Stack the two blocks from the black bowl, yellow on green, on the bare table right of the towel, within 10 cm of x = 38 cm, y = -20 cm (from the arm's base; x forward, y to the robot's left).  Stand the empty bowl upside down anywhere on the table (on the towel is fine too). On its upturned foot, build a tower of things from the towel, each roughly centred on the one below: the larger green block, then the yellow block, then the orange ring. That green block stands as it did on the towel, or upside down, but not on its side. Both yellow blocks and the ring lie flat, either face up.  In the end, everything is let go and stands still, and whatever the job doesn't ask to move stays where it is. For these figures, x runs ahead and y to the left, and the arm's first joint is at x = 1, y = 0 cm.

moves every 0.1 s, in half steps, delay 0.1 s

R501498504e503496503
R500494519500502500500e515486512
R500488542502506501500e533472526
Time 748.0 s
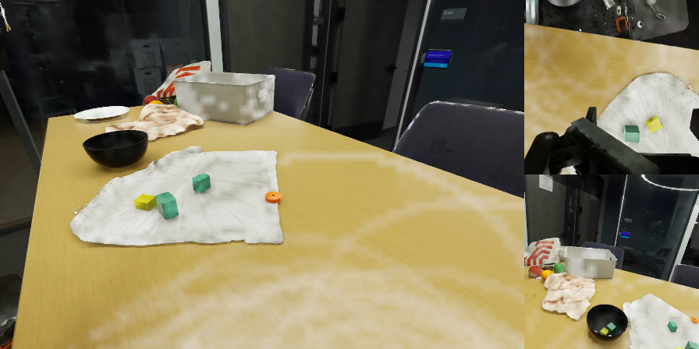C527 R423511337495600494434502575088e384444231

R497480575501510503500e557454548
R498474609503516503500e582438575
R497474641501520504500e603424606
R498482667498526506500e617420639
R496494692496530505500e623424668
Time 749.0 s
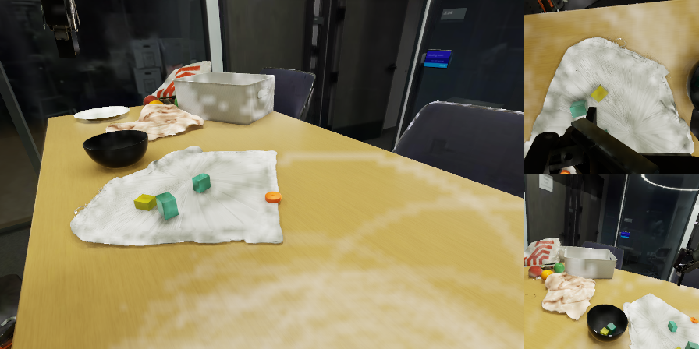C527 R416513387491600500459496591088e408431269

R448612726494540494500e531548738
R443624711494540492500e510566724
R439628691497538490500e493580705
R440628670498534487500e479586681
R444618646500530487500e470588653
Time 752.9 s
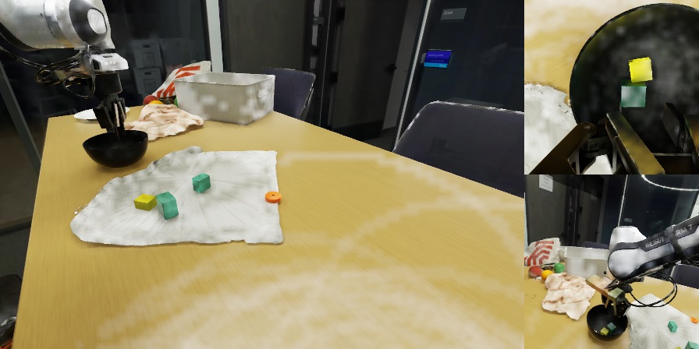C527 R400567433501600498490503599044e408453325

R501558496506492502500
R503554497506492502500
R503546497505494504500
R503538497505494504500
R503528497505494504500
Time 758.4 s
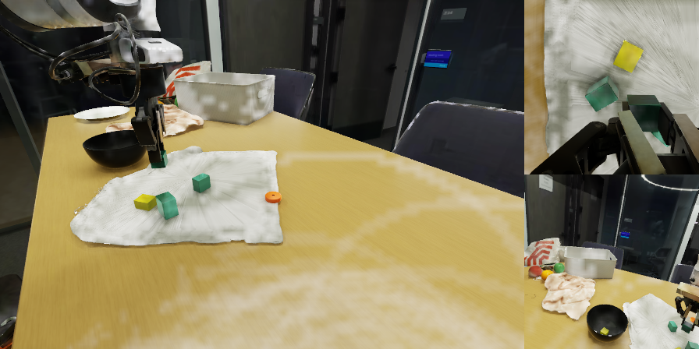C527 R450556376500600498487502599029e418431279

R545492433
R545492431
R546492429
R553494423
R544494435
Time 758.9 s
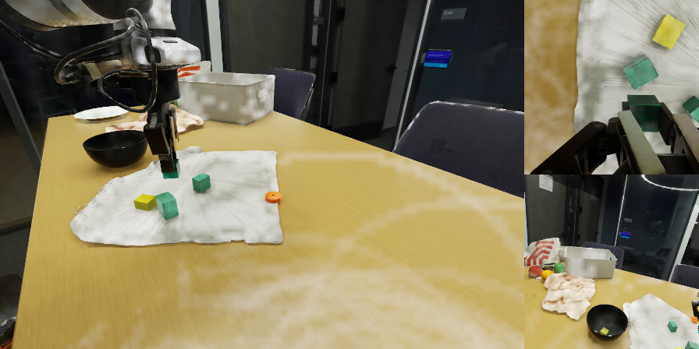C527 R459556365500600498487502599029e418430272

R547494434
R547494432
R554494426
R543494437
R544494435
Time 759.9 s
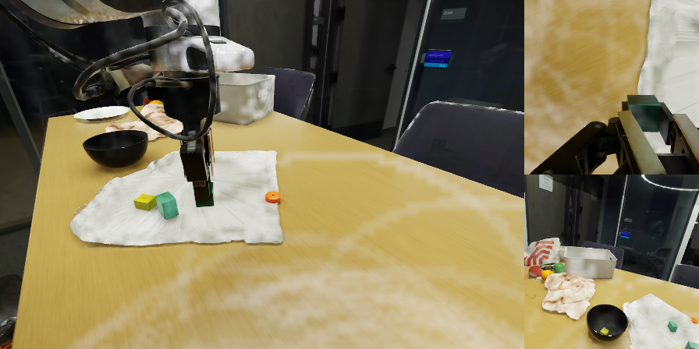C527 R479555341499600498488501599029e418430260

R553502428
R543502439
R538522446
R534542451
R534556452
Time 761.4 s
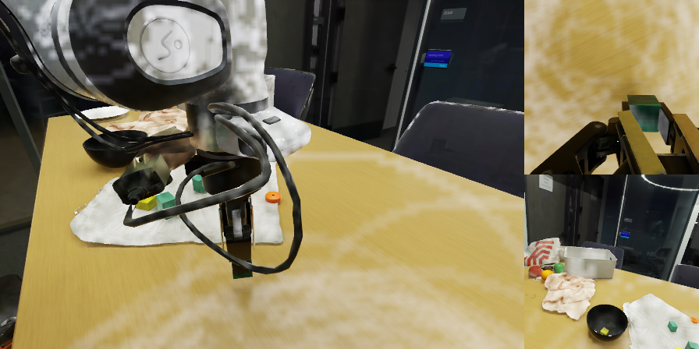C527 R493573324501600498486502599029e424431268

R498522506
R498522506
R498518506
R496514505
R496510505
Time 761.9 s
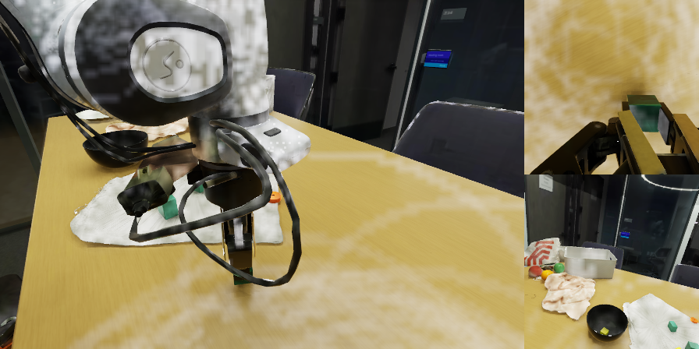C527 R493576324501600498486502599029e426431270

R495506507
R497506508
R497506508
R498506506
R496506505
R496506505
R496504505
R497504503
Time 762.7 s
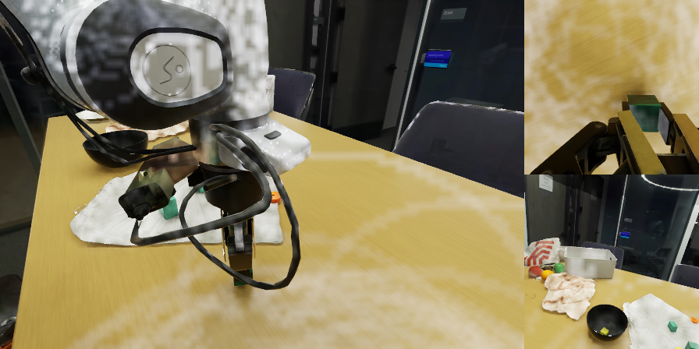C527 R493576324500600499486501599029e426431271

R497504503
R497504503
R497504503
R496504505
R497504503
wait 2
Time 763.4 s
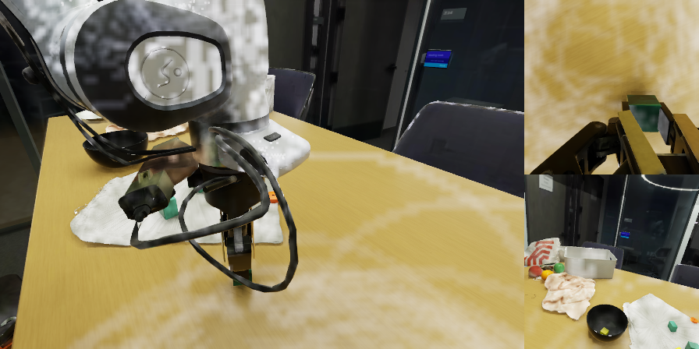C527 R493576324500600499486501599029e426431271

hold
R499506502
R500510500
R500512500
R500512500
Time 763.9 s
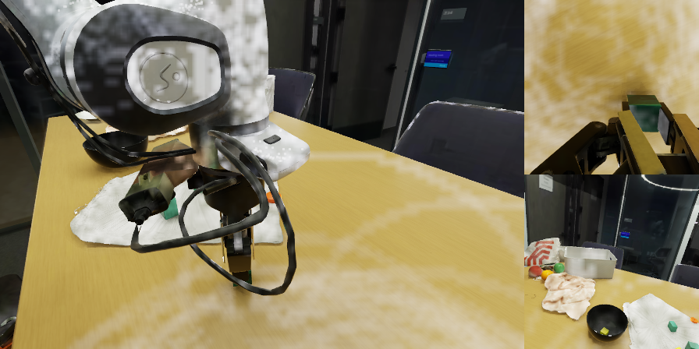C527 R492577324500600500486500599029e426431272

R500512500
R502510501
R502510501
R502510501
R500508500
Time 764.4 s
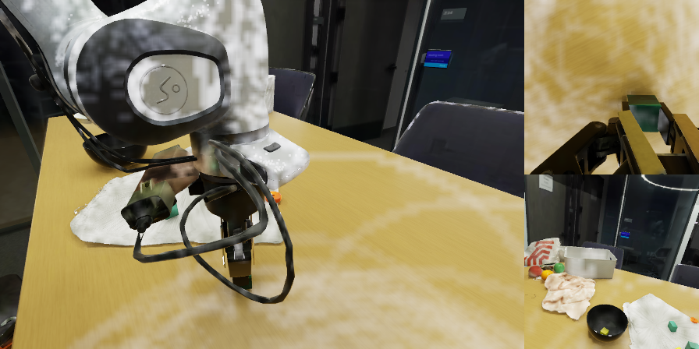C527 R493579324500600500486500599029e427431274

R500508500
R500500500
hold
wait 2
R500500500500500500520
R500500500500500500520
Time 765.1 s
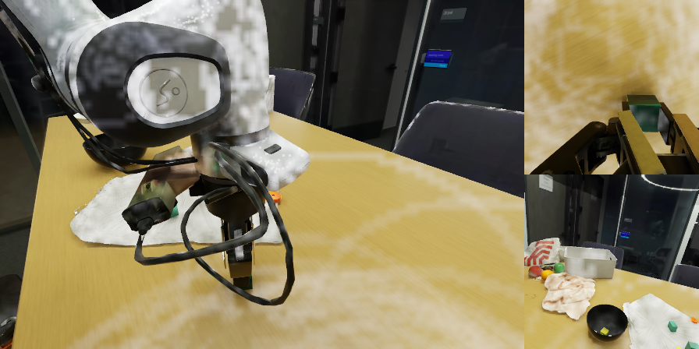C527 R493579325500600500486500599029e427432274

R500500500500500500520
R500500500500500500513
hold
hold
hold
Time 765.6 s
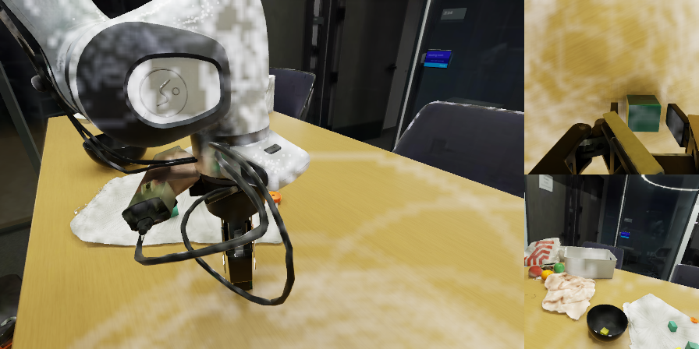C527 R493579325500600500486500599050e427431273

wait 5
R500492500
R500484500
R500460500
R500436500
R490400509500500500496
R481372517
R463382532
R451402544499502497500
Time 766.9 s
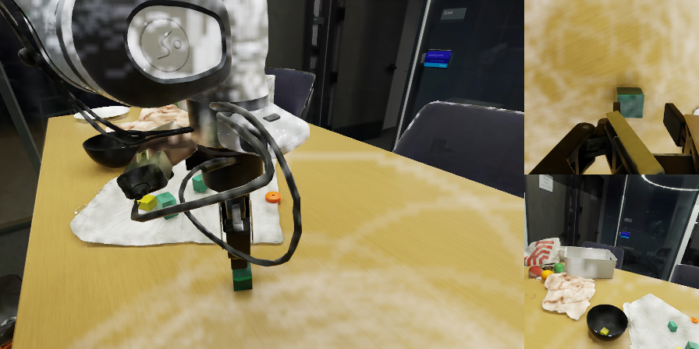C527 R491567329499600502484498599045e423431266

R440428549
R455456533492502497500
R451474536492502497500
R449484542492504497500
R442488552492504497500
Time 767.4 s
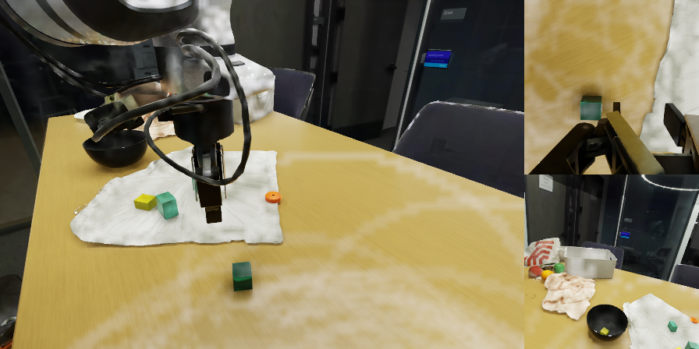C527 R481560339499600503482497598045e419431259

R451488542494504498500
R448492545494504500500
R447492549494506500500
R441494560494506500500
R452494551494506500500
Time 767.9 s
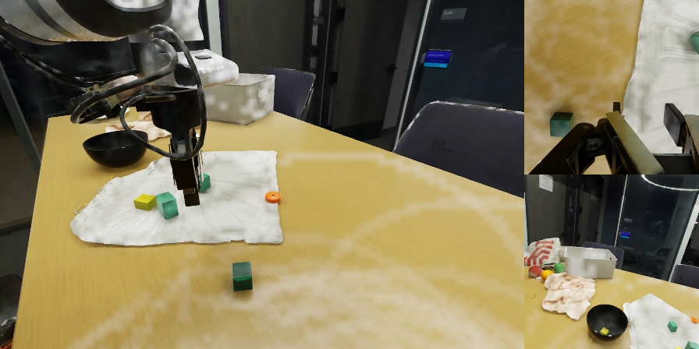C527 R470559349500600503481497598045e418430261

R452494557494504500500
R453494560494506500500
R448492569494506500500
R459492558494506500500
R455494561494504500500
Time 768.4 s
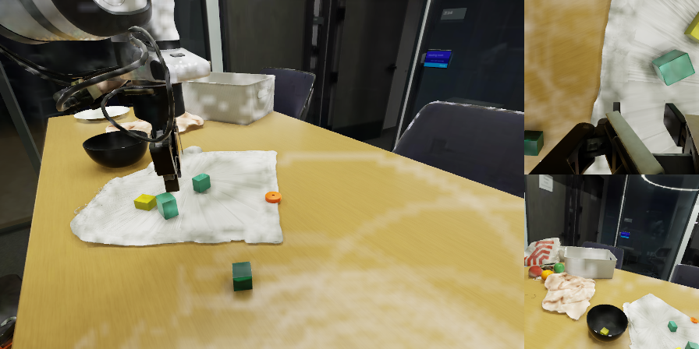C527 R459559360499600503479497598045e418430267

R452494564494504500500
R444494569494506498500
R454494558494506498500
R451494561494506498500
R450494563494506500500
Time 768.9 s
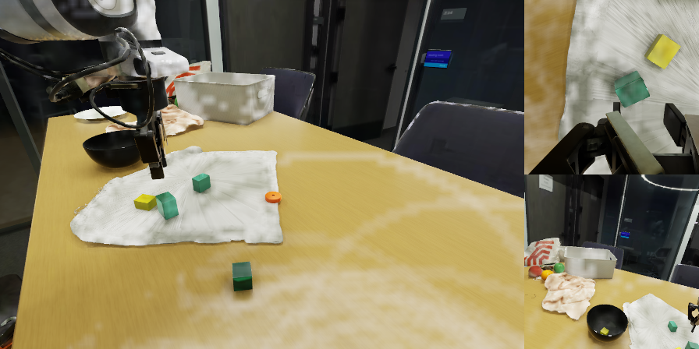C527 R450559371500600502478498597045e418430274

R445492572494506500500
R455494561494506500500
R451494561494506500500
R448494562494504500500
R442492569494504500500
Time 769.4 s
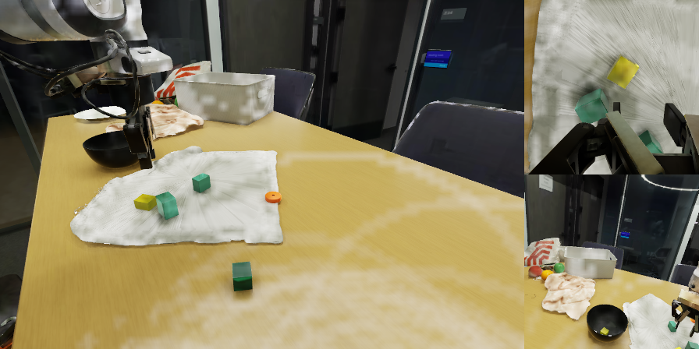C527 R440559382500600503477497597045e417431282

R452492557494506500500
R449494561494506500500
R448494564494506500500
R441492572494506500500
R451492561494506500500
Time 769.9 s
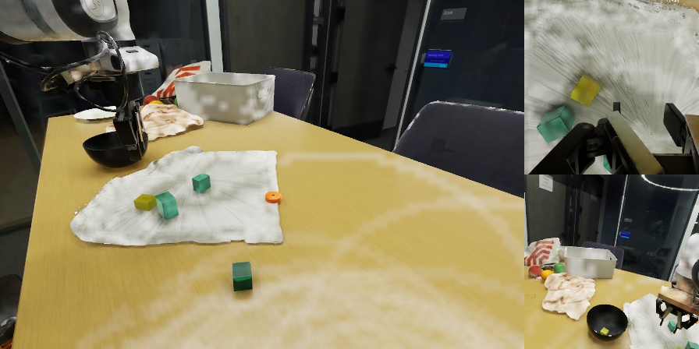C527 R430559393500600503475497597045e416433290

R448492562494506500500
R448494564494506500500
R441492572494506500500
R449492561494506500500
R446492564494506500500
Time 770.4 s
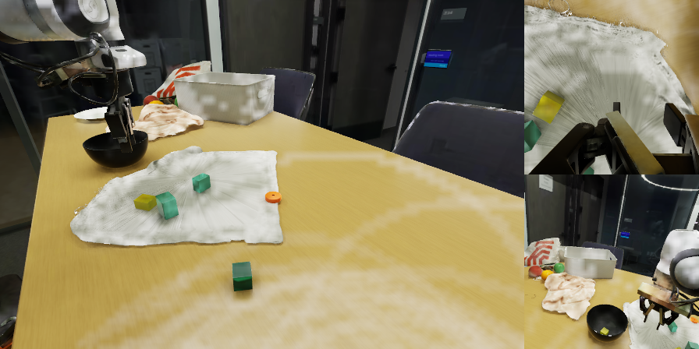C527 R419559405500600503474497596045e414435299

R445492566494506500500
R441490572494506500500
R451490561494506500500
R448492564494506500500
R446492568494506500500
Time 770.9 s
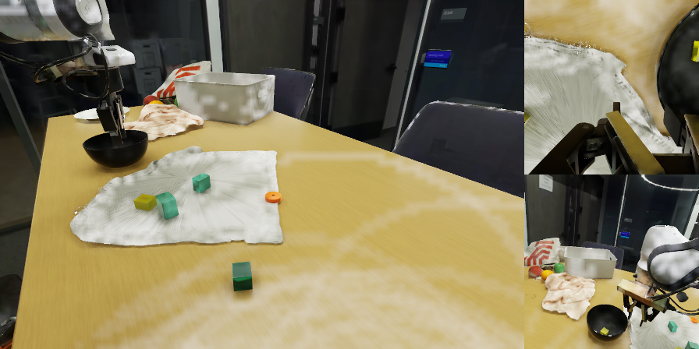C527 R409559415500600503473497596045e411440308

R443490571494506500500
R444490569494506500500
R448492562494506500500
R458492553494506500500
R470492543496506501500
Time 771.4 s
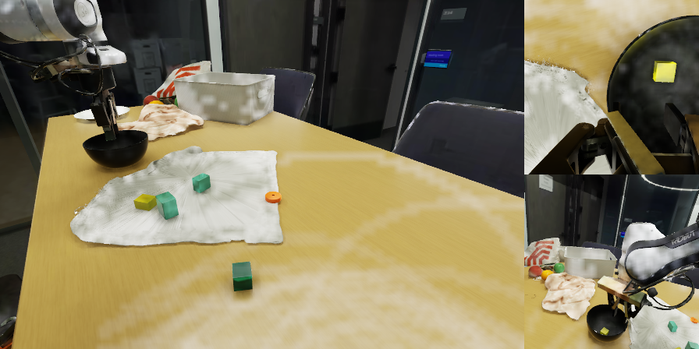C527 R399560426500600502471498596045e408444316

R477490536496508499500
R481490529496508499500
R483488524494508500500
R484488520494508500500
R484488520496508501500
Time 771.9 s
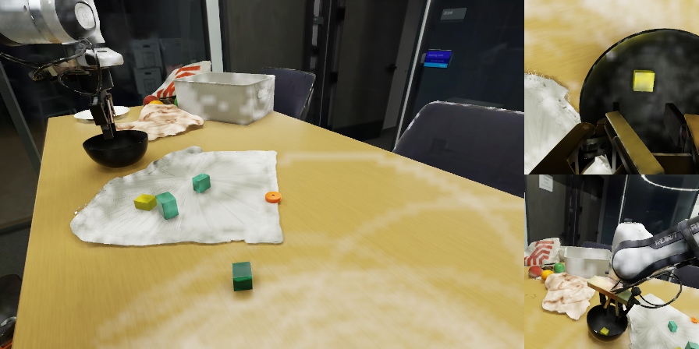C527 R395561431500600502471498596045e407448320

R488488515496508499500
R489490513496508499500
R490492511496508499500
R493490508496508499500
R495488507496508499500
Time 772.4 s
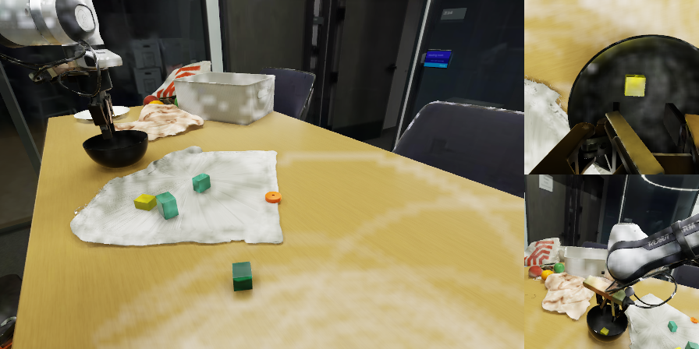C527 R394562433499600502470498596045e406449322

R498486506496508499500
R501484504496508499500
R501484503496508499500
R501484503496508499500
R501484503496508499500
R501484503496508499500
R501484503496508499500
R501484503496508499500
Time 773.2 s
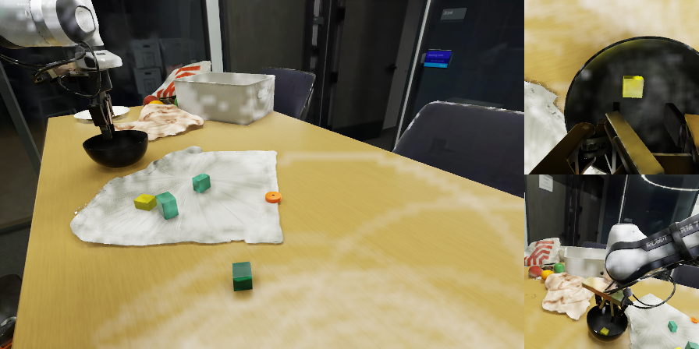C527 R393562433500600502471498596045e406450323

R501486503496506499500
R501490503
R504496501
R504500499
R504502499
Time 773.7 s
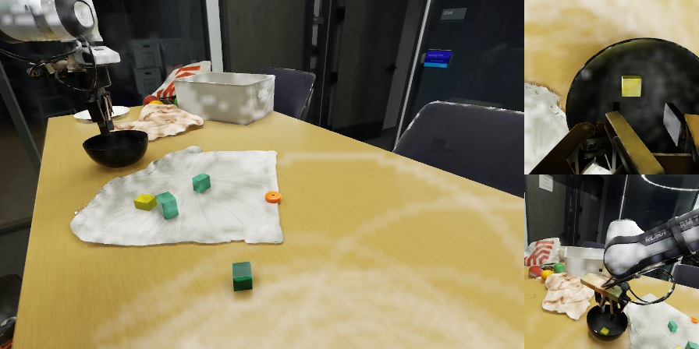C527 R393560434500600500474499596045e406450323

R504502499
R504500499
R506500500
R506500500
R506500500
R504500499
R504500499
R504500499
R504500499
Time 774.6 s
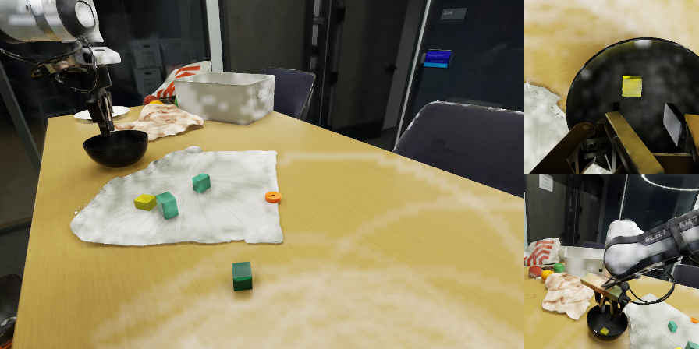C527 R393560434499600500474500597045e406450323

R504500499
hold
hold
hold
hold
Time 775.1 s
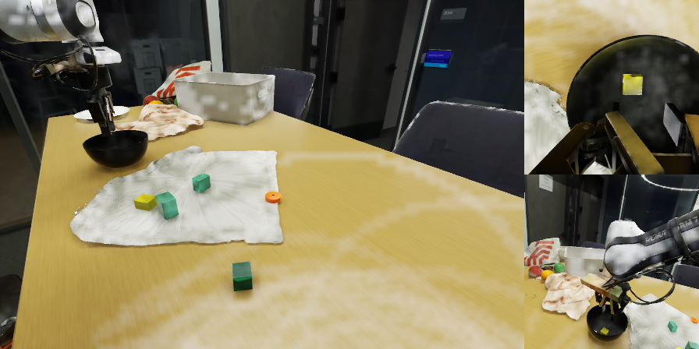C527 R394560434500600500474500596045e406451323

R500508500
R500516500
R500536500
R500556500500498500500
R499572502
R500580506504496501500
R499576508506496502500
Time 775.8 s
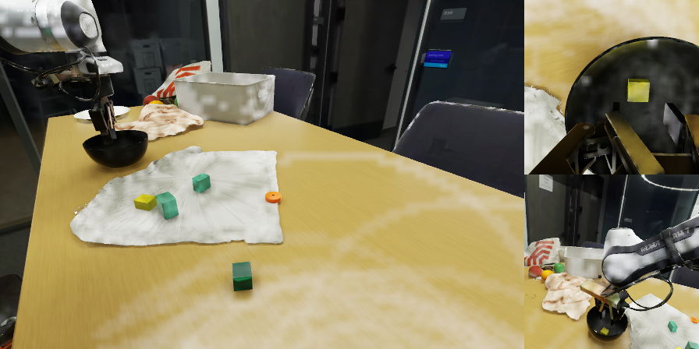C527 R394569433501600498473502596045e406453326

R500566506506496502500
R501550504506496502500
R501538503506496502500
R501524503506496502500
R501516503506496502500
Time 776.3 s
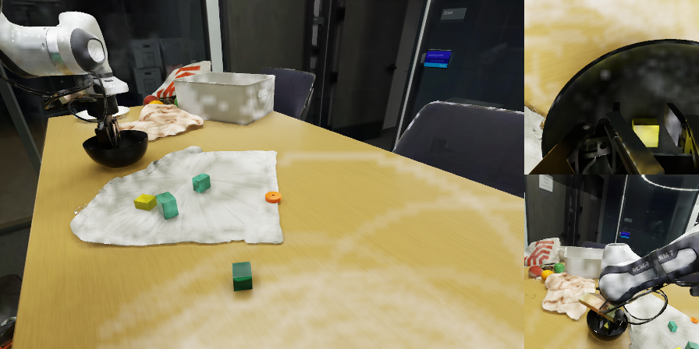C527 R394579433500600498473502596045e406457330

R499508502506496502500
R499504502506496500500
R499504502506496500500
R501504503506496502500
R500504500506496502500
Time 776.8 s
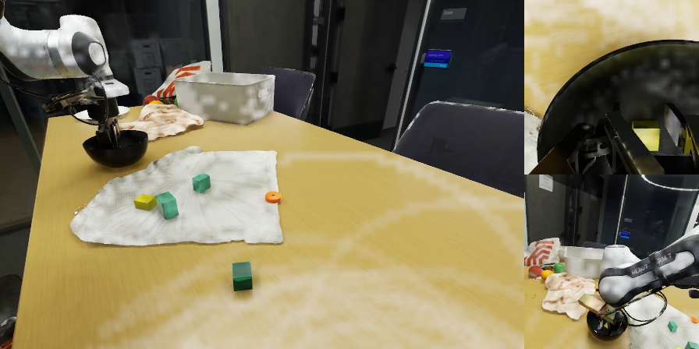C527 R394580434500600498473502596045e406458330

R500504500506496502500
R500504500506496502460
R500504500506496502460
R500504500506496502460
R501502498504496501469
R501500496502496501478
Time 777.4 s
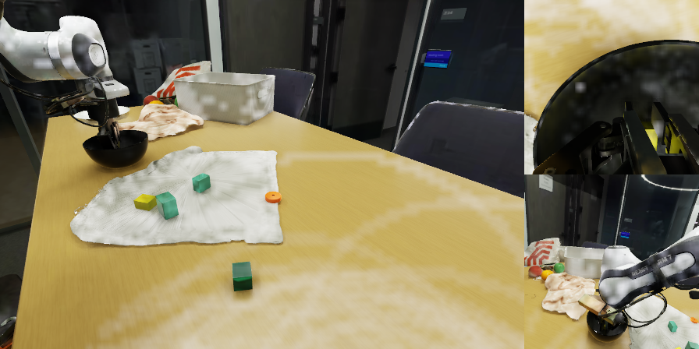C527 R393580434500600500473500596013e406458330

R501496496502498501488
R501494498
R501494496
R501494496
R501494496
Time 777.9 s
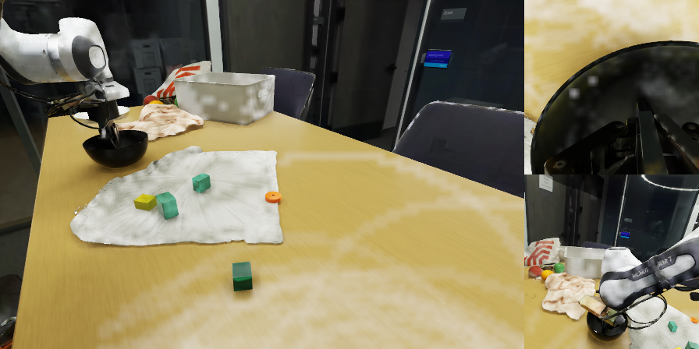C527 R393581434500600500472500596000e406457330

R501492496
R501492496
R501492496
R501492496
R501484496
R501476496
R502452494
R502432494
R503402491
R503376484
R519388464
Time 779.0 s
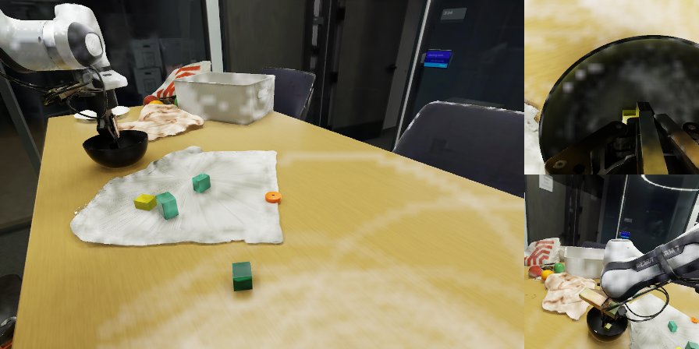C527 R394570435500600503472498596000e406453326

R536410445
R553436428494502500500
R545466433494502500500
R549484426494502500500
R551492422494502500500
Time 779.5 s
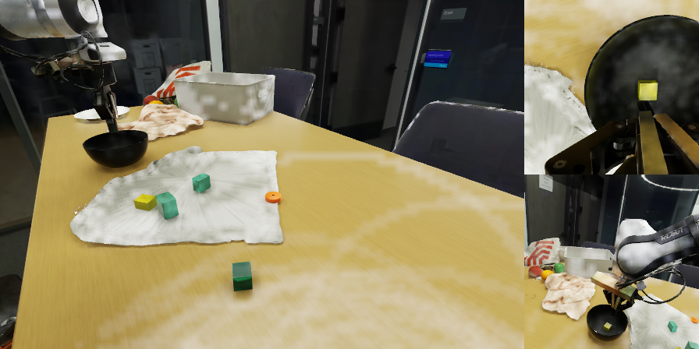C527 R401558428500600502473498596000e409445317

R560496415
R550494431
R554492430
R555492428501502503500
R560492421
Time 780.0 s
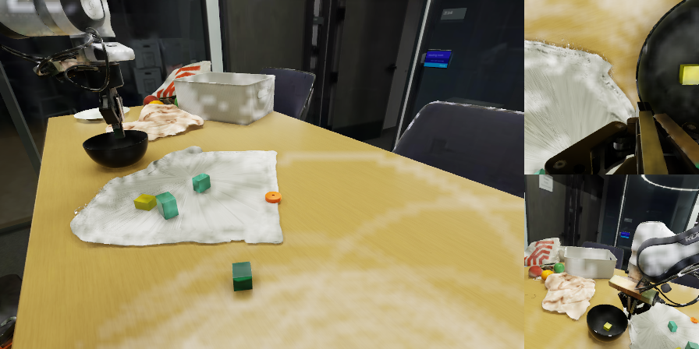C527 R411558416501600499474501596000e412440309

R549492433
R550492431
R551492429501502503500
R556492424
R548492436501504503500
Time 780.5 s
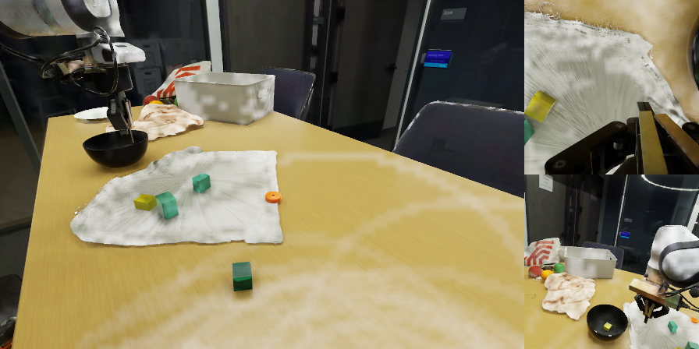C527 R422558404501600499475501597000e414436300

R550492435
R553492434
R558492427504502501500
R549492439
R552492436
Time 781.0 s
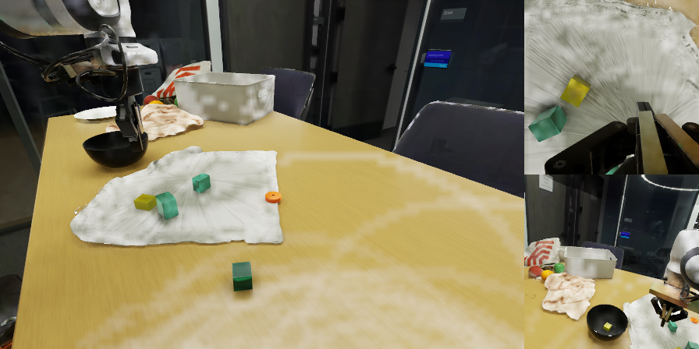C527 R432558393500600499477501597000e416433291

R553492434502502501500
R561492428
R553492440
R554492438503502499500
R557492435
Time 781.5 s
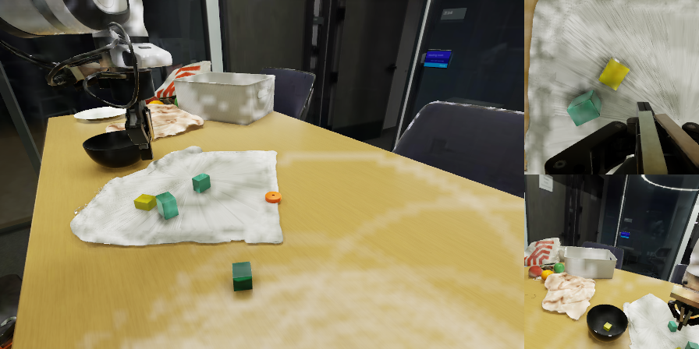C527 R442558381499600499478501598000e417431283

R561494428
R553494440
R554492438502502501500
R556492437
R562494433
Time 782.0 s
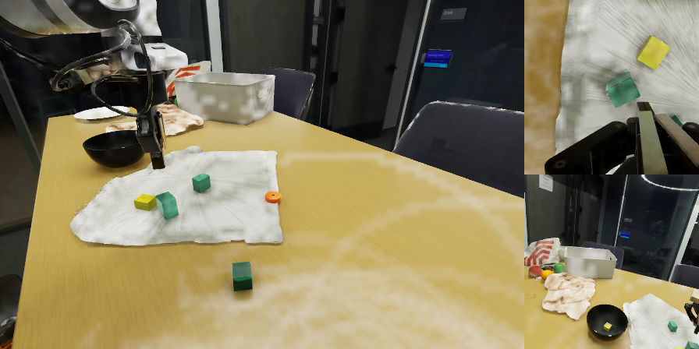C527 R452558370500600499479501598000e418430275

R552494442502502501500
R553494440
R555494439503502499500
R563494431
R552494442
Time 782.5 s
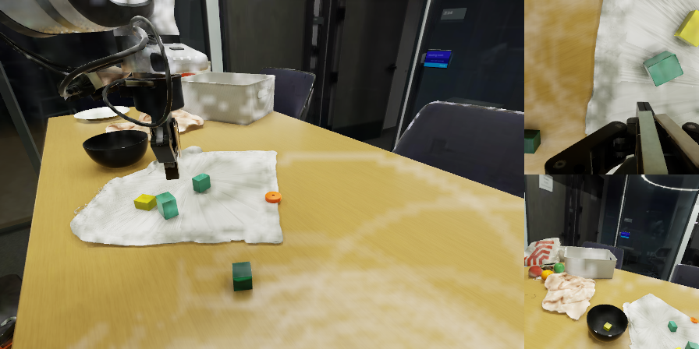C527 R463558358500600499481501598000e418430268

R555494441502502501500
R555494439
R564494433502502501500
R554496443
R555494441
